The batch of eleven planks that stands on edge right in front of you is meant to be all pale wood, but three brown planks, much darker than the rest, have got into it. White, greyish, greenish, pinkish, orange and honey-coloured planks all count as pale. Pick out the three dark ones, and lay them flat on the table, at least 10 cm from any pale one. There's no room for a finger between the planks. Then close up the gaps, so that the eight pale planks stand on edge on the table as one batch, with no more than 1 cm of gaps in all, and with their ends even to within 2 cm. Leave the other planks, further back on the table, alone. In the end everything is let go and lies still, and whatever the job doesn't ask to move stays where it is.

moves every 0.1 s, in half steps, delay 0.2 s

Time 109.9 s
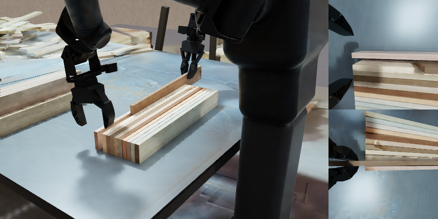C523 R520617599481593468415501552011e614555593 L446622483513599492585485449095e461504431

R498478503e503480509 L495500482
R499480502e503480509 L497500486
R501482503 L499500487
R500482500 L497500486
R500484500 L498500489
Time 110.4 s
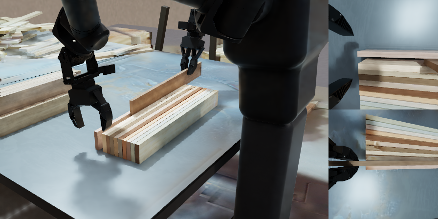C523 R519612599481593468415500552011e614553595 L444622479513599492585485449095e461503428

R499478502 L496492488
R499470502 L495484485
R499466502 L494480484
R499468502 L497480483
R499480502e503482507 L498488492
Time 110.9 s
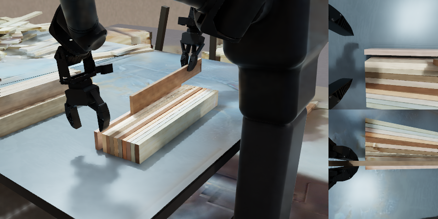C523 R519608599481593468415501552011e614551595 L443620476513599492584485449095e462502425

R499490502e503486507 L498496499
R501496503
hold
hold
hold
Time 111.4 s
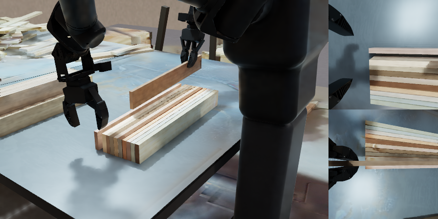C523 R519605599481593468415500552011e615548596 L443618474513599492584485449095e463501422

hold
R505500525503508507490
R509502549508514513490
R516506568513518513490
R516506568512518515490
R516506560510516514490
R516506563511518512490
R515506569515520514490
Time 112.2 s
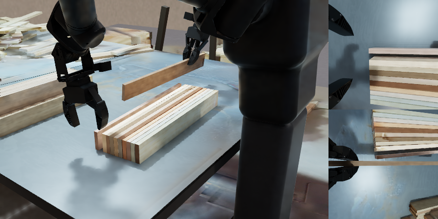C523 R521605613466592479423486562011e623545596 L443618474513599492584485449095e463501422

R514506562513516513490
R513506549511514509490
R511504545511514509490
R512502548511514509490
R512504548511514509490
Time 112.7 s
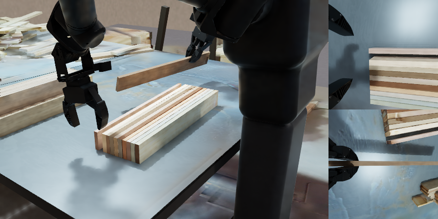C523 R524606628454588495436470570011e630540595 L443618474513599492584485449095e463501422

R512504548512514508490
R512504548512514508490
R512504548513514509490
R513504549513514509490
R512504548512514508490
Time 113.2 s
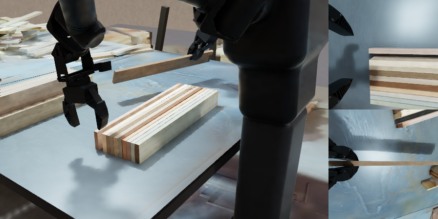C523 R526607640446584511448457574011e633537594 L443618474513599492584485449095e463501422

R512504548513514506490
R512504548513514506490
R512502548513514506490
R514502562516516508490
R513506571520518510490
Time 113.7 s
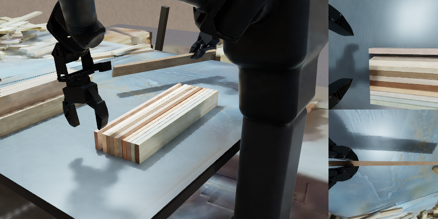C523 R529608652443578527460445574011e634537593 L443618474513599492584485449095e463501422

R514508562516518508490
R514514559516516505490
R514516566517516506490
R515522569516518505490
R509512544509510504490
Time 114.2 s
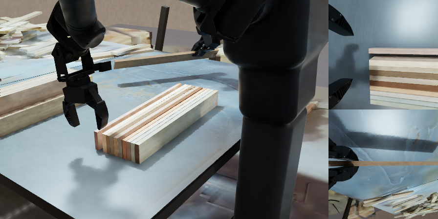C523 R532610670444567549477431568011e633542592 L443618474513599492584485449095e463501422

R508522539508506503490
R508534550509508504490
R513550556508510503490
R508528539504506501490
R508532532
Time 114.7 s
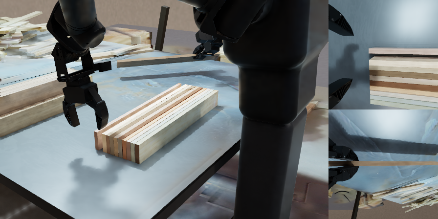C523 R535618683447561559484424564011e627552591 L443618474513599492584485449095e463501422

R504544534503502502490
R507550522
R505536510
R499512504500500500525
R498504499500500500525
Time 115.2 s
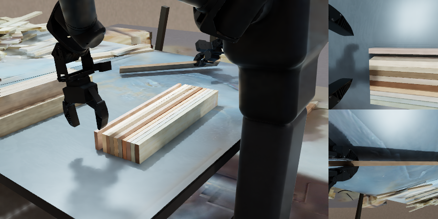C523 R536627689448560561486424563011e621558590 L443618474513599492584485449095e463501422

R502498487500500500521
R508500474500500500509
R512502460
R513502451
R509500446499496497500
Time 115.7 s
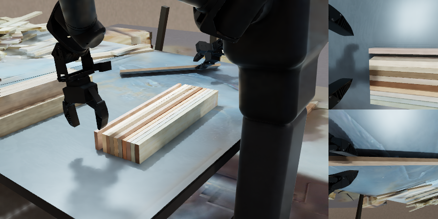C523 R537627685448560561486424563035e623557590 L443618474513599492584485449095e463501422

R506498447498494496500e537486491
R503488444489488491500e533472500
R499480440482484488500
R496468447484482487500
R495476449486484488500
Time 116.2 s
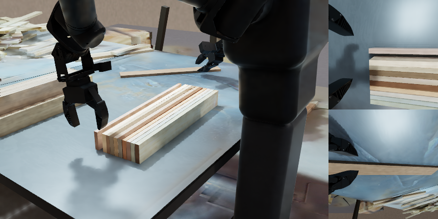C523 R538626671447565554479428567035e632552589 L443618474513599492584485449095e463501422

R497480457489486491500
R498488475494492494500
R497476467497496498500
R496462452497496498500
R496470469
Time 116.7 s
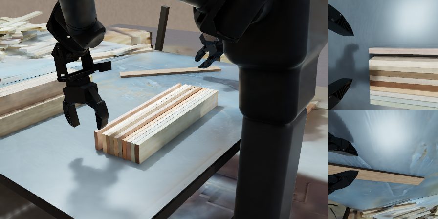C523 R537620661447574541467437570035e635542591 L443618474513599492584485449095e463501422

R499494487
R504506498
R503504499
R503504499
R503504499
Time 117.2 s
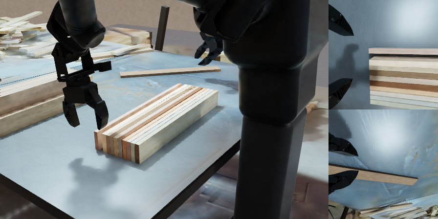C523 R536615656447575540465438570035e637535592 L443618474513599492584485449095e463501423

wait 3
R499500490497498498500 L502510501
R499500480493496496500 L503520502
R498500475493494496500 L504524505
R495498475493494496500 L503524507
R496500473493492496500 L503524507501502498500
R495498475493492496500 L506524506
R496498473493494496500 L504524505
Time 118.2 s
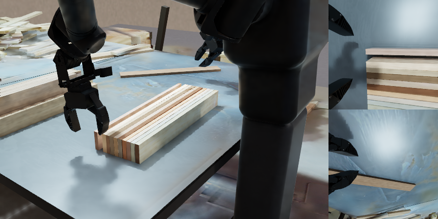C523 R536616651448579534460443572035e637534592 L443623474513599492584485448095e462503425

R496498473495494497500 L505524508
R496498473493492496500 L505524508
R496500473492492495500 L505524508
R495498475493492496500 L507514512
R494498472495494497500 L511504517
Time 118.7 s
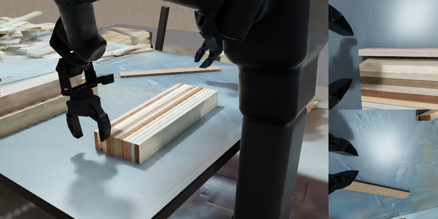C523 R536616644450583526453450572035e637533593 L444629476513599492584484448095e461507427

R494498472493494496500 L511498519
R496498473493492496500 L512500518
R495498475492492497500 L515502521
R496500473493492496500 L517500525
R495498475493494496500 L517500528
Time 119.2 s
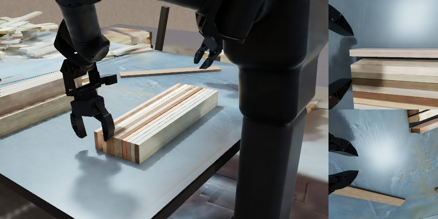C523 R535616637453587516446457572035e637533593 L446630480513599492584484448095e460508431

R492500471493494496500 L517500528
R493498474493494496500 L517500525
R494498472492492497500 L517500525
R495498475492492497500 L517500525
R496500473493492496500 L517500528
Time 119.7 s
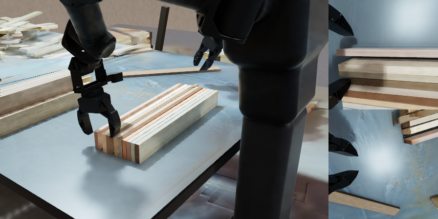C523 R534616631456589509440463571035e636534593 L450630486513599492584484448095e460508436

R495498475493494496500 L516500527
R494498472493494496500 L516500527
R493498474493494496500 L516500527
R494500472492492497500 L516500527
R494498472492492497500 L516500527
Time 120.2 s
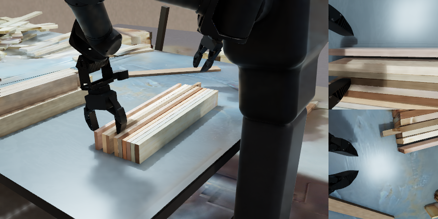C523 R534616625459591501435470570035e636535593 L454630491513599492584484448095e460509440

R495498475493494496500 L517500525
R495498475495494497500 L516500527
R494498472493492496500 L516500527
R494500472493492496500 L516500527
R493498474492494497500 L517498525
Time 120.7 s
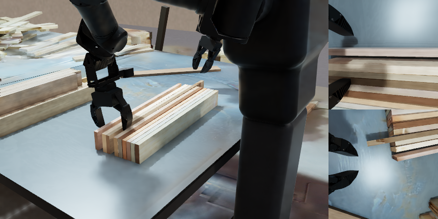C523 R533616618463593494430477567035e634538593 L457630497513599492584484448095e461510446

R496498473492494497500 L517498525
R493498474493492496500 L517500528
R494500472493492496500 L517500528
R493498474492494497500 L516500527
R496498473493492496500 L516500527
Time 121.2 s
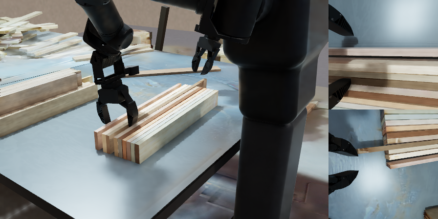C523 R533616612468594486425484564035e632541593 L461630503513599492584484448095e461511451

R495498475493492496500 L517500525
R495498475492494497500 L517500525
R495500475493494496500 L516500527
R496500473493492496500 L516500527
R495498475494494498500 L517500525
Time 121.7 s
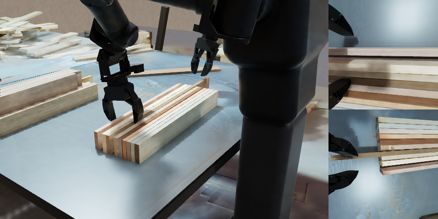C523 R532616605473594478421491560035e630544593 L465630509513599492584484448095e463512456

R497498486 L511500517
R497498483497496498500 L504492505
R497500479493494496500 L498486496
R495498482495496497500 L496484495
R496498488497496498500 L494486494
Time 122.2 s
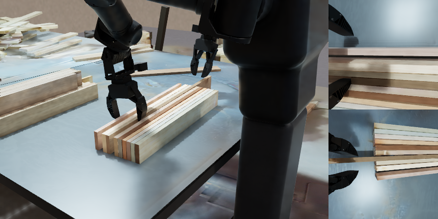C523 R532616600477593473418496557035e628546593 L467630513513599492584484448095e463512459

R495498485497496498500 L495486492
R497500483497496498500 L495488492
R498500489 L497490493
R497490486 L495486490
R496482481 L493482488
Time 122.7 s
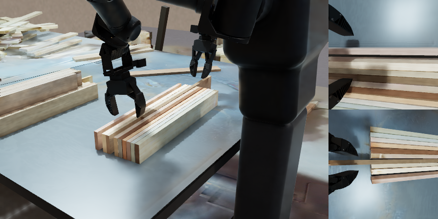C523 R531616597480593469416500554035e626547593 L466626512514599492584484448095e463509457

R497478479 L492480487
R496476481 L492478487
R498484489 L494486491
R498492496 L498496496
hold
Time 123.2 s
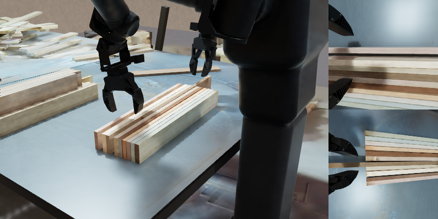C523 R530612592480593469416500554035e627547594 L465622510513599492584484448095e463506454

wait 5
R500508500 L502500487
R499516502498498499500 L504500476501500503500
R497524501 L501498472
R497524501 L503496473
R497524501 L501498472502500501500
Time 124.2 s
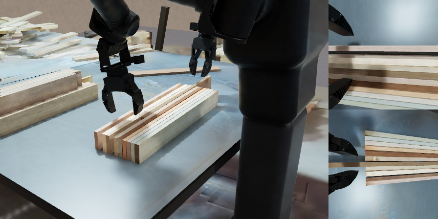C523 R530613592480593469415500553035e626547594 L465622506512599492584485448095e462506451

R497524501 L503498473502500504500
R498524499 L503498473
R498524499500498500500 L503498473
R499526497 L501498472502500501500
R501526496 L503498473502500504500
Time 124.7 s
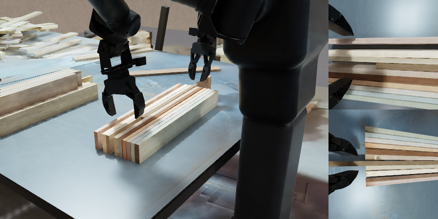C523 R530618593481593468415500553035e625550593 L466622499511599493584487448095e462504444

R501524498 L503498473
R501524498 L504498472
R501526498 L501498472502500504500
R501526498 L501498472
R501516498500500500464 L504498472
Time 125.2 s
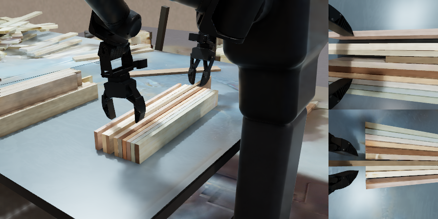C523 R530623593481593469415500553035e624552592 L467622492509599494585490448095e461503437

R499508497500500500464 L501498472502500501500
R499504497500500500474 L503498473
R499504497500500500487 L503498473502500504500
R499504497500500500487 L501498472
R499504497500500500487 L503498473
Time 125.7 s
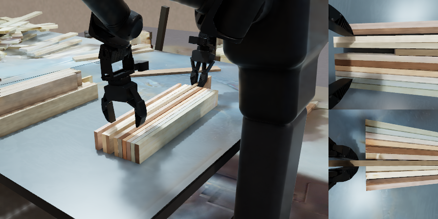C523 R530626593481593469415500553013e624553592 L467621485507600496585492448095e461503430

R499494497 L503498473501500503500
R499484497 L503498473
R501476498 L503498473502502501500
R499470502 L501498472503500502500
R498468503 L504498472
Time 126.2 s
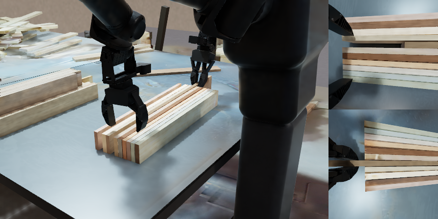C523 R530625592481593468415501553013e624552592 L468621478505600497585494447095e462502422

R498468503 L503498473501500503500
R498470503 L503498473
R498470503 L503498473501500503500
R499470502 L501498472
R498470503 L502498475503500502500
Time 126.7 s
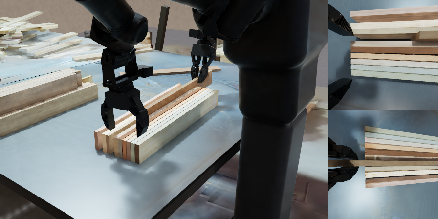C523 R530618592481593468415501553013e625550593 L469621471503600498585497447095e464503414

R498478503 L501498484
R498480503 L503498485
R499478502 L501498484
R499478502 L502498482
R499480502 L501498484501500503500
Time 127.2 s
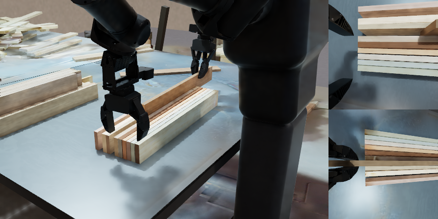C523 R530614592481593468415501553013e625548594 L469621465502600499585498447095e467503407

R499480502 L501498484
R498480503 L503500485
R498482503 L500500488
R499478502 L502490487
R499472502 L501482484
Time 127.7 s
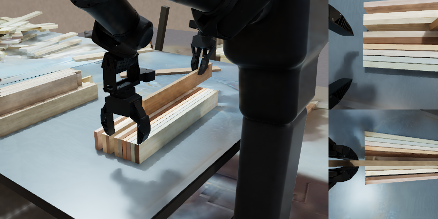C523 R530610592481593468415501553013e626547594 L470621461500600500585499448095e469504402

R498470503 L502480482
R498470503 L500478481
R499480502 L499486490
R499488502 L498494499
R499494502
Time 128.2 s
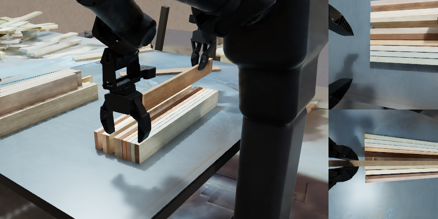C523 R530605592481593468415501553013e626545595 L470617457501600499585499447095e473502396

R499494502
R499494502
R499496502
hold
hold
hold
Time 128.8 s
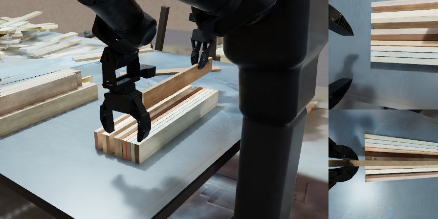C523 R530604592481593469415500553013e626544595 L470616457500600500585499447095e473502395

R503500521503506507490
R507502540507512512490
R512508563512520515490
R513510568514522519490
R514508548510514511490
R514508548511516509490
R510508561515522517490
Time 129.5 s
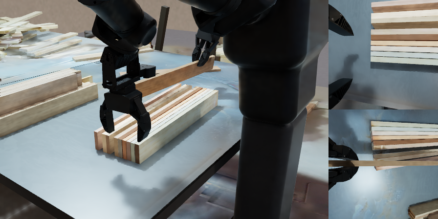C523 R531604605465591480424485563013e634535594 L470616457500600500585500447095e473502395

R513508549513514509490
R515512546513514509490
R510510561518522516490
R518510550513516506490
R517512544513516506490
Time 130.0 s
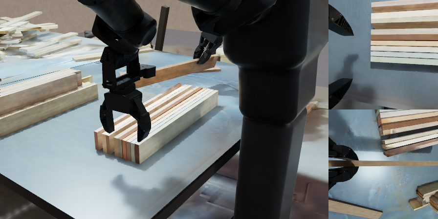C523 R532605618451587498438467571013e638521594 L470616457500600500585500447095e473502395

R510508561519522515490
R514508545513516509490
R512508544514516507490
R511504564521522511490
R510506543514514507490
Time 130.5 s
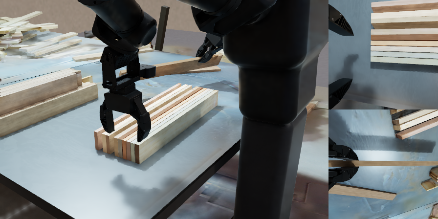C523 R535607632444581518454452574013e638514593 L470616457500600500585500447095e473502395

R509508544514514507490
R509506563522522510490
R512508548516516505490
R509516542513512506490
R510520561517518506490
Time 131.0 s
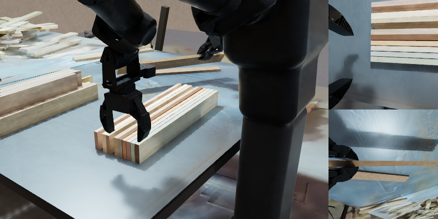C523 R537608646444571542471436571013e638519593 L470616457500600500585500447095e473502395

R514526559516518505490
R507532552513512506490
R508544553512510503490
R513552554509512501490
R508532532504508501490
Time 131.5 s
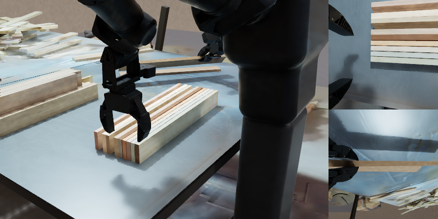C523 R539615661446562557483425564013e637532592 L470616457500600500585500447095e473502395

R505536525
R503548528503500502490
R508552517
R506536506
R499514502500500500523
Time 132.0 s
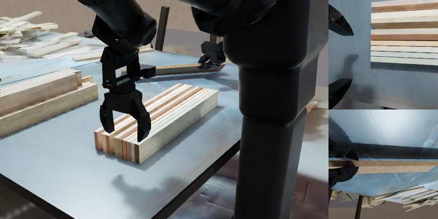C523 R541626667448560561485424563013e635545591 L470616457500600500585500447095e473502395

R498504499500500500523
R502500487502500501520
R506502473500500500508
R512504460
R512502455
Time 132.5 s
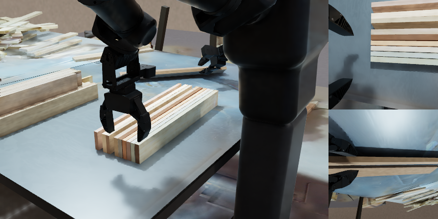C523 R541628665448560561486424563035e635546590 L470616457500600500585500447095e473502395

R510498452499498497500
R511496450498496496500
R506472458491488492500
R503456466484484487500
R495440468493488493500
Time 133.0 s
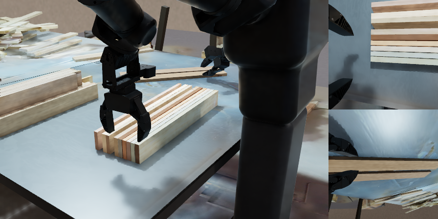C523 R543626655447562558483426565035e638538591 L470616457500600500585500447095e473502395

R495448456498494496500
R499476466
R500496488
R504506498
R504506501
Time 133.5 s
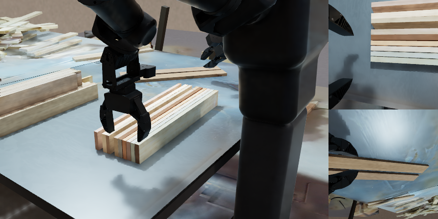C523 R542614647446567551476430567035e638521593 L470616457500600500585500447095e473502395

R504506501
R506506499
R504506498
hold
hold
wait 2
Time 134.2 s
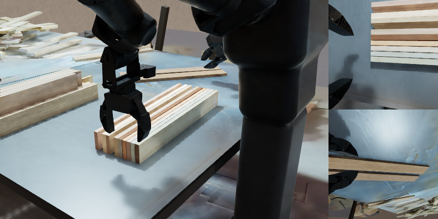C523 R543615647447568551475430567035e638521593 L470616457500600500585500447095e473503395

R499500490497498498500 L499510502
R498500482493494496500 L499520504
R495498478492492495500 L500524507502502501500
R495496478493492496500 L500524507
R494494477493492496500 L501524506
R496496476493492496500 L501524506
R494494477493492496500 L501524506
